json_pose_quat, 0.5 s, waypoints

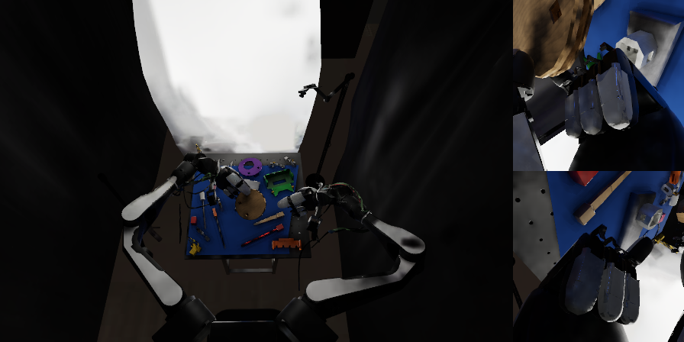R 377 -119 138, 27 96 3, -41 9 91, 28, tips 47 100 66, 49 46 72, 27 75 4, 40 74 -11, 54 71 -26. L 417 1 165, -18 -97 14, 40 -21 -89, 15, tips 31 -95 69, 28 -55 72, 13 -73 13, 26 -76 -3, 41 -77 -15. Camera -139 -24 1206, 53 0 -85, 0 -100 0
{"right": {"position": [0.377, -0.119, 0.138], "rotation": [0.246, -0.054, 0.694, 0.674], "gripper": 0.028, "thumb": [0.047, 0.100, 0.066], "index": [0.049, 0.046, 0.072], "middle": [0.027, 0.075, 0.004], "ring": [0.040, 0.074, -0.011], "little": [0.054, 0.071, -0.026]}, "left": {"position": [0.417, 0.001, 0.165], "rotation": [0.099, 0.202, 0.622, -0.750], "gripper": 0.015, "thumb": [0.031, -0.095, 0.069], "index": [0.028, -0.055, 0.072], "middle": [0.013, -0.073, 0.013], "ring": [0.026, -0.076, -0.003], "little": [0.041, -0.077, -0.015]}}

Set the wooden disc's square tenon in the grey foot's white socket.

{"right": {"position": [0.366, -0.097, 0.151], "rotation": [0.213, -0.013, 0.694, 0.688], "gripper": 0.025}, "left": {"position": [0.425, 0.000, 0.167], "rotation": [0.134, 0.145, 0.631, -0.750], "gripper": 0.000}}
